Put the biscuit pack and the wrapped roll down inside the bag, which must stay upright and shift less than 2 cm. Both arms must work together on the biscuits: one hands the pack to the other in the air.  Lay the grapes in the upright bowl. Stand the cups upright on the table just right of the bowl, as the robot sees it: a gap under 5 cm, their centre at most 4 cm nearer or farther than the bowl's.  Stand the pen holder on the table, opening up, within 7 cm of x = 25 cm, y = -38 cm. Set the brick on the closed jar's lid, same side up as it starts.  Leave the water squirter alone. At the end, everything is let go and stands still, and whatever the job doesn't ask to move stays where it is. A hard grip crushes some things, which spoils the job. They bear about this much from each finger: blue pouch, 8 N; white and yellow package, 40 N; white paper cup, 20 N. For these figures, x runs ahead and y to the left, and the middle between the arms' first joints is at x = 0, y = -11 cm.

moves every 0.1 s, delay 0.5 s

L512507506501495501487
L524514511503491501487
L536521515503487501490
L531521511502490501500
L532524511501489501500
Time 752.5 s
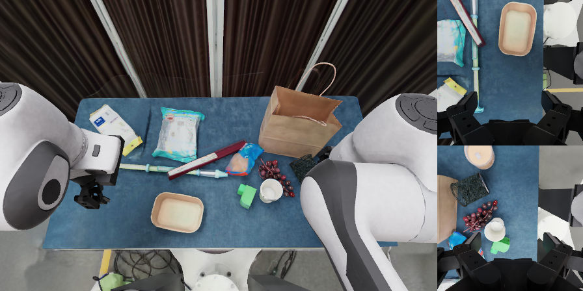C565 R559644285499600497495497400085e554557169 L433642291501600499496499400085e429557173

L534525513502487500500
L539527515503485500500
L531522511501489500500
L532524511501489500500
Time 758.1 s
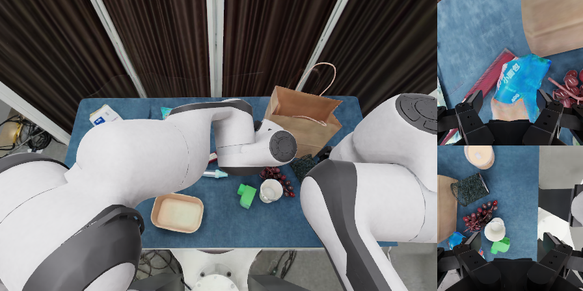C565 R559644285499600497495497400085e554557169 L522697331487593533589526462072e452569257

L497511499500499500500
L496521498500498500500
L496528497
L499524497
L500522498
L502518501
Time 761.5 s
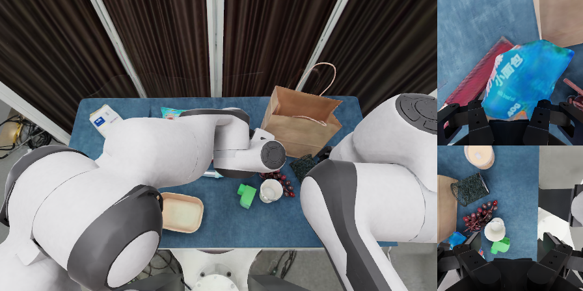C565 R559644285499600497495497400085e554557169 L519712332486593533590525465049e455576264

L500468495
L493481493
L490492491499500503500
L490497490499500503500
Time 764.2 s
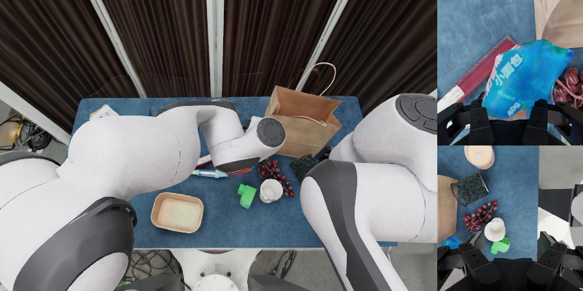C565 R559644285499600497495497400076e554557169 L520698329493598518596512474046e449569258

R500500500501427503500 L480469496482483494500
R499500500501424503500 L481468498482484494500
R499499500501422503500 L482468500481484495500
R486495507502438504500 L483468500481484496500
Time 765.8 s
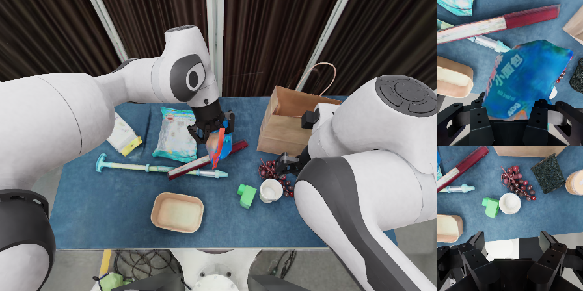C565 R545640293492600501599508487076e573556176 L498665324524586455593492536046e431563255

R465494525504481506500 L486481506480487504500
R471495521503485505500 L489485505484490504500
R468495523504484505500 L486485507482490504500
R465494525505481506500 L483484506480489505500
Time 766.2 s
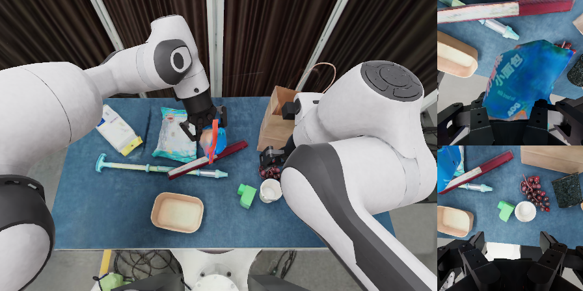C565 R536637299486599503599514505076e574554182 L494659324530578445589499546046e428566258

R471496521505485505500 L486487506483491504500
R469495523505484505500 L487505508485491505500
R465494524506482505500 L489522507485492505500
R471495521505485505500 L493523505488494505500
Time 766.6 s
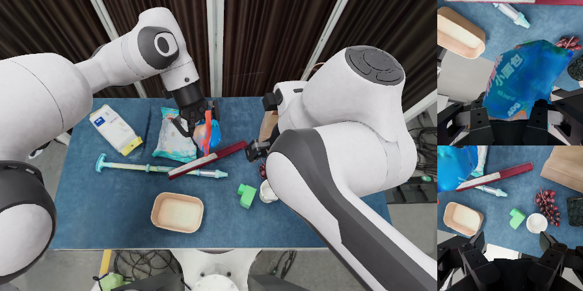C565 R527635304481598504596518521076e574553188 L490654323534569436584508553046e426569261

R468495523506483505500 L497518505491496504500
R465495525507481505500 L500509506494497504500
R471496521506485504500 L501502506496498504500
R470497522506485504500 L500499506498498504500
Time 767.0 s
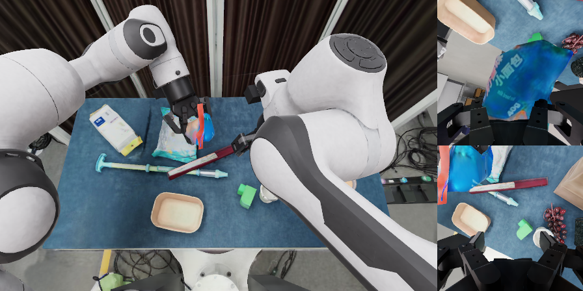C565 R518633309476597506590520537076e573551194 L485651323538559429580518557046e423572265

R471497522506486504500 L500499506498498504500
R471497521506486504500 L500501505499499504500
R478499517504490503500 L500503503499499503500
R481502515504491502500 L500504502
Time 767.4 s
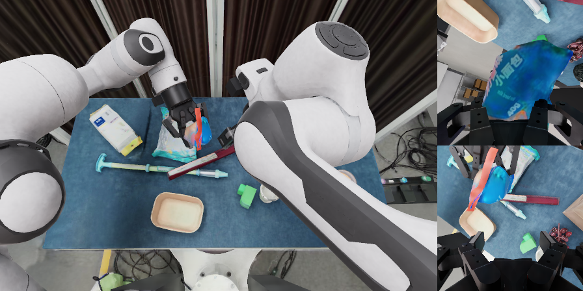C565 R510631314471595508583521552076e571551199 L484656323540554426578522558046e422576268

R483504514504491502500 L499503500
R484504513504492502500 L498502500
R485504512504493502500 L498501500
R486504511503494502500
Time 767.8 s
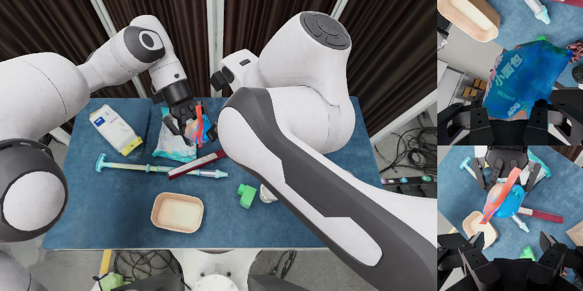C565 R501629319466593509573521565076e568550205 L484655324540554426577525559046e422577269

R487504510503494502500
R488504510503494502500
R488504510503495502500
R490503508502496501500
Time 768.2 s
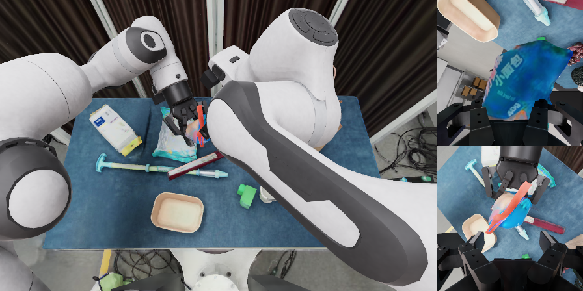C565 R497630322464593510567519571076e566549208 L484656325539553425576527559046e423578270

R492503507502497501500
R494502505
R495502505
R496501504
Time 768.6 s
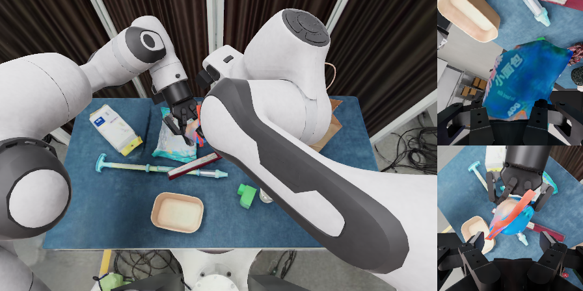C565 R494630324462592510563518575076e564549210 L484656325540553425576526559046e423578270

R496501504
R497502504
R498502503
R499501502
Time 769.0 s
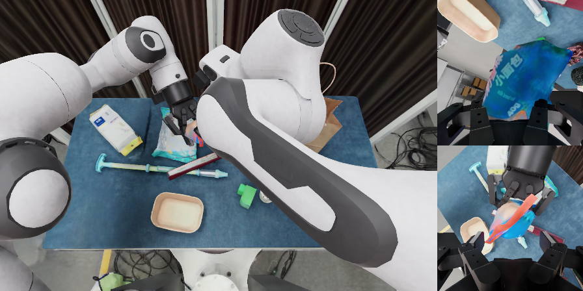C565 R493631325462592510562517577076e563549211 L484656325539554425576526559046e423578270

hold
hold
hold
hold
